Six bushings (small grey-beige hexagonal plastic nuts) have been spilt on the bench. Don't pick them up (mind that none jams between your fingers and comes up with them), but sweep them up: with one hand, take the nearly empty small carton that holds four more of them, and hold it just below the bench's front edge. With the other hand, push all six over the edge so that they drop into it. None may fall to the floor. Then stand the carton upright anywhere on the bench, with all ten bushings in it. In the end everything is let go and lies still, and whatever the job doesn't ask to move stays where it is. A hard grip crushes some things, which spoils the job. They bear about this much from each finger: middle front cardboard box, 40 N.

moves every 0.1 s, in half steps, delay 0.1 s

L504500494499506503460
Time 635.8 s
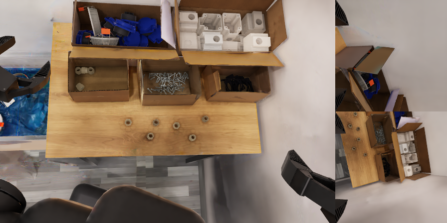C574 R573609259508583555599501485094e551563153 L449673328553526581583502445095e415695207

L506500487496510506460
L509502478492518513460
L515500470491528518464e418460521
L516500467490530520479e411450523
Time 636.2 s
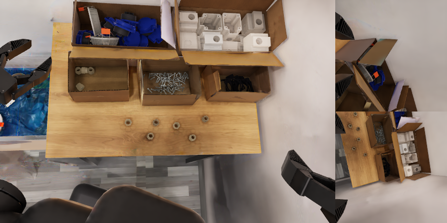C574 R573609259508583555599501485094e551563153 L452673324560533573576504436054e409692210

L510504467488528521488
L514502466488530521500
L514502466488530521500
L514502466488530521500
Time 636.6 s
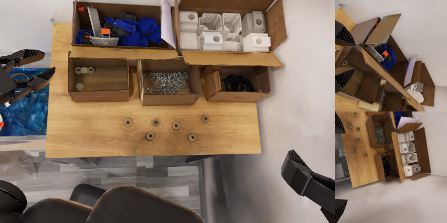C574 R573609259508583555599501485094e551563153 L456673316569547555559508420038e394683217

L516502465489530518500
L520506470489530518500
L525510473487532519500e448428551
L535520478487532519500e453426562
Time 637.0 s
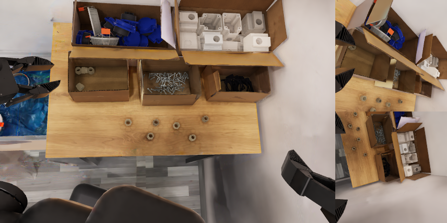C574 R573609259508583555599501485094e551563153 L460674309572560535538507408038e383672226

L535526486489528518500
L528520490492518513500
L521514495495514510500
L519514494494514508500
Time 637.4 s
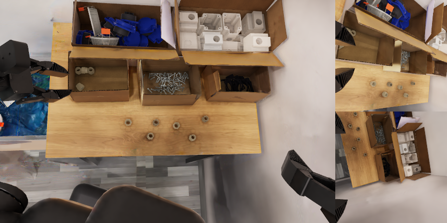C574 R573609259508583555599501485094e551563153 L466678306569570518521504402038e377660237

L519514494494514508500
L516510497496510506500
L514508497497508505500
L510506499499506503500
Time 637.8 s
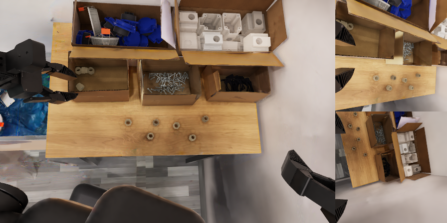C574 R573609259508583555599501485094e551563153 L470680305567574510513501401038e376654244

L508504499499506503500
L508506497497506505500
L509506497497506505500
L508506499499506503500
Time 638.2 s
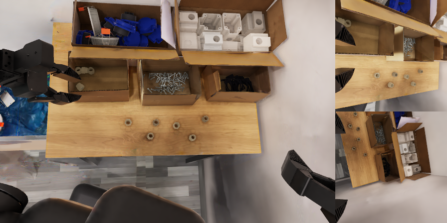C574 R573609259508583555599501485094e551563153 L472681304565576506508500400038e375651247

L504504501
Le497486503
Le497486503
hold
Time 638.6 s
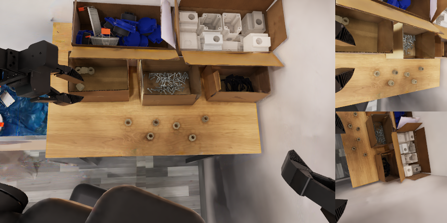C574 R573609259508583555599501485094e551563153 L473682303565576504506500400038e375649248

hold
hold
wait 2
L502508506
L506518511
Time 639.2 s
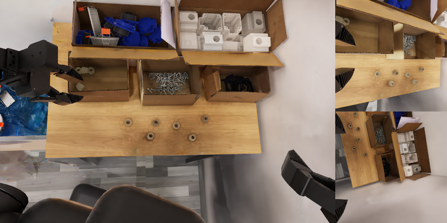C574 R573609259508583555599501485094e551563153 L473682304565576504506500400038e375648249

L516546509
L523564507498498501500
L514546497
L515540495496500501494
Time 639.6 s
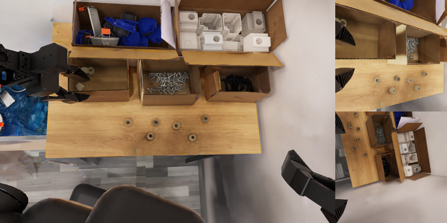C574 R573609259508583555599501485094e551563153 L476690307565576505507501400038e375647250

L521546499498500501494
L515538493496502501495
L507524496498502501494
L508516499500500500495
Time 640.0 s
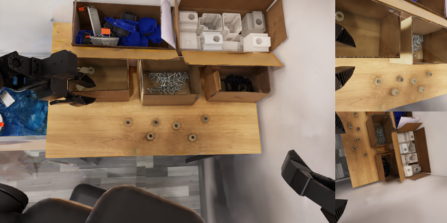C574 R573609259508583555599501485094e551563153 L479697306564576504507500400032e375644253

L504512499500500500469
L501504497500500500471
L501502497498500501480
hold
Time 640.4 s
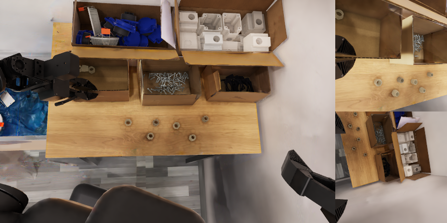C574 R573609259508583555599501485094e551563153 L480699306564576505507500400004e375644253

hold
hold
L499492496
L500482494
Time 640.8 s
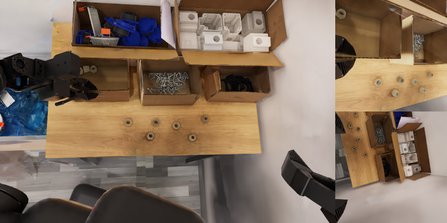C574 R573609259508583555599501485094e551563153 L479698306564577504507500400004e375644254

L503466478
L503456465
L504468475
L504486494
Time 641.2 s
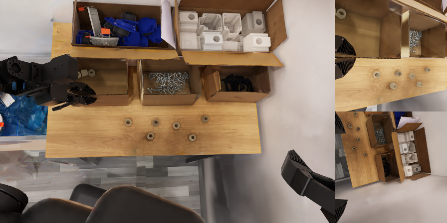C574 R573609259508583555599501485094e551563153 L479693302564577504507499400004e375646252

L502496499
hold
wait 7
L500496481
L502494461497500499496
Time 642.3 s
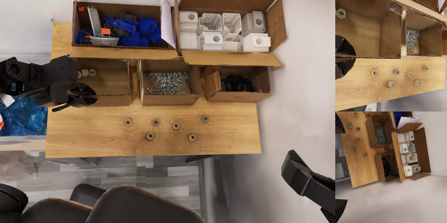C574 R573609259508583555599501485094e551563153 L480692301564577504507500400004e375647251

L506490441493502498496
L506490430491502499496
L506488429494502500496
L503490459
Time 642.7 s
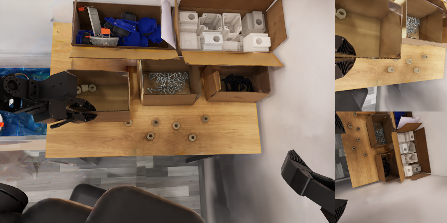C574 R573609259508583555599501485094e551563153 L480690288564577500506494400004e376651248

L508490461497500499496
L513490443493500498496e497496497
L516486434493502498496e495488497
L532490449
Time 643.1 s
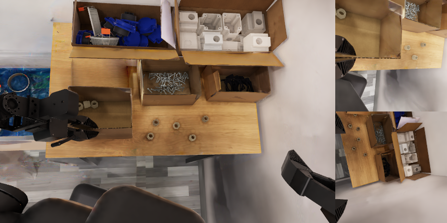C574 R573609259508583555599501485094e551563153 L482688277565576496506490401004e376652247

L550494460496500501496
L554496465494502500496
L554500471492502501496
L561502473492502501496
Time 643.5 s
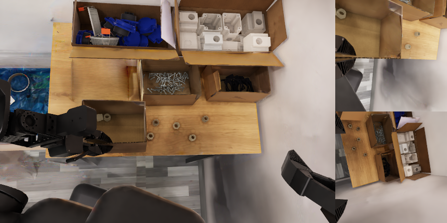C574 R573609259508583555599501485094e551563153 L493686269565575494505488401004e376636257

L563504475494500502496
L538508481
L540508480495502504496
L558500478494502502496
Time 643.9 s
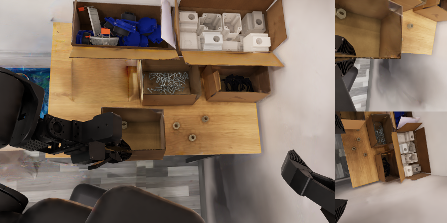C574 R573609259508583555599501485094e551563153 L504686265565575492505485401004e386610271

L566500478496502501496
L543502484e559476544
L545500483496502499496
L561498480494500500496
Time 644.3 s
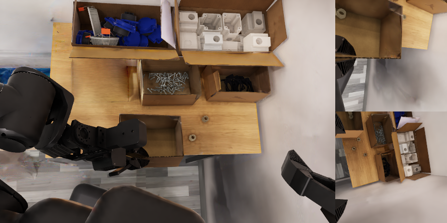C574 R573609259508583555599501485094e551563153 L515686261565576489505482402004e402598283

L571498478496502499496
L546498485
L548498486497500499496
L562498483496500499496
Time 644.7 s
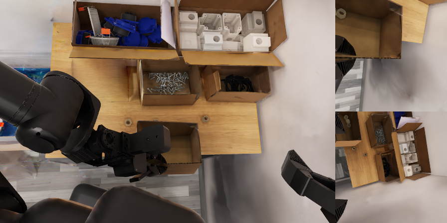C574 R573609259508583555599501485094e551563153 L526685257565575487504480402004e417594290

L572496476496502499496
L548496486e553508518
L546498478497500499496e551514519
L554502467496500499496
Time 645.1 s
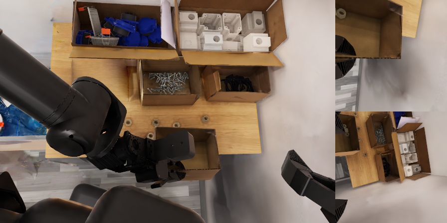C574 R573609259508583555599501485094e551563153 L537685253564575485504478403004e432593294

L564502459495502497496
L556506454
L550512447
L545514441496500499496
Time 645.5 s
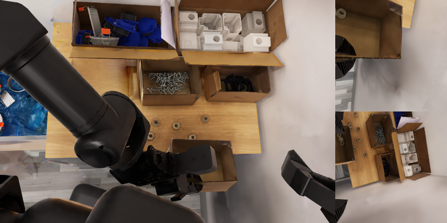C574 R573609259508583555599501485094e551563153 L548686245565574484503476403004e447596296

L536532450
L525552460
L514554472e539578521
L505560484e520590523
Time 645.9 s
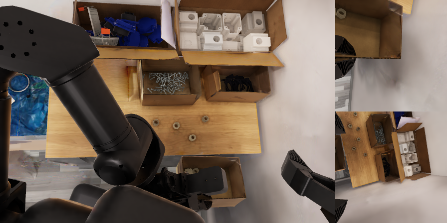C574 R573609259508583555599501485094e551563153 L554693236565574483503475403004e461603298

L504566488
L499578490
L498550494e501568510
L496550499501498502496e492574509
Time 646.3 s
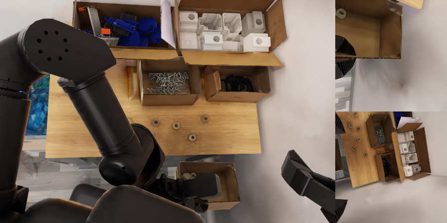C574 R573609259508583555599501485094e551563153 L555705233565574483503475403004e465618300

L503560501502498499496
L496578499503500503496
L490578501509500503496e497582497
L485578507513498502496e486592496
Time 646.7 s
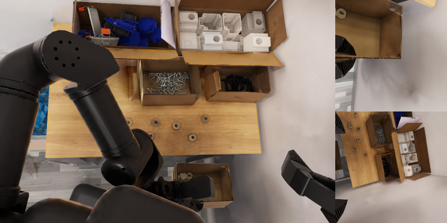C574 R573609259508583555599501485094e551563153 L555717233565574485503478402004e466631301

L485570501509498501496
L466554511511500503496
L446544522515500501496e454542503
L451532523511498503496e444542504
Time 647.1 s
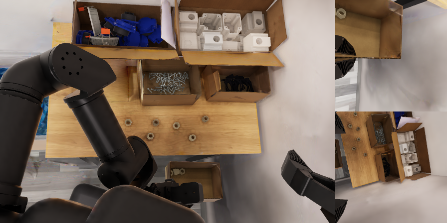C574 R573609259508583555599501485094e551563153 L550729236565575493503489401004e463643301

L442522515506498504496
L438506517506500500496
L425508521509500501496
L451506512e452504501
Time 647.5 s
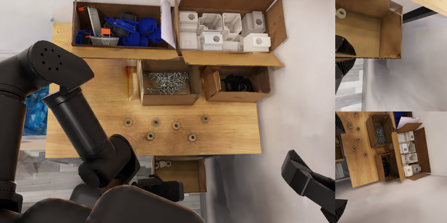C574 R573609259508583555599501485094e551563153 L538732240565576499504495400004e452646302

L451504504e447506499
L440500503
L421504503501500502496
L449504500
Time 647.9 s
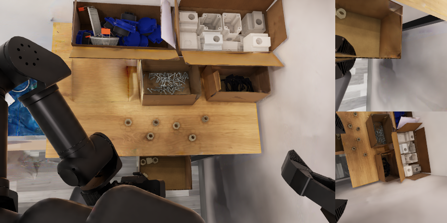C574 R573609259508583555599501485094e551563153 L527732242565576501504498400004e440646302

L455504498
L454502503502500499496
L448504503
L458502499
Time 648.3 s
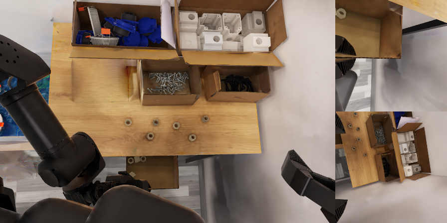C574 R573609259508583555599501485094e551563153 L518732243565576502504499400004e431644301

L466502499
L477504499
L480504498501500502496
L481502500
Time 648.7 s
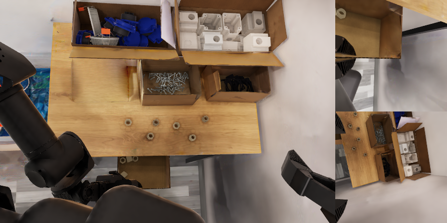C574 R573609259508583555599501485094e551563153 L512732243565576502504499400004e425643300

L483500499
L483502499
L485502499
L485502499
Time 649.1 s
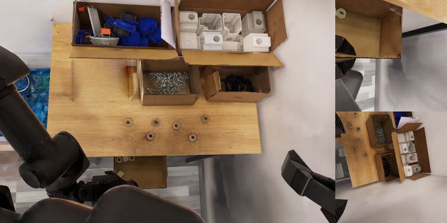C574 R573609259508583555599501485094e551563153 L510732243565576502504500400004e423642299

L487502498
L491502497
L495502497
hold
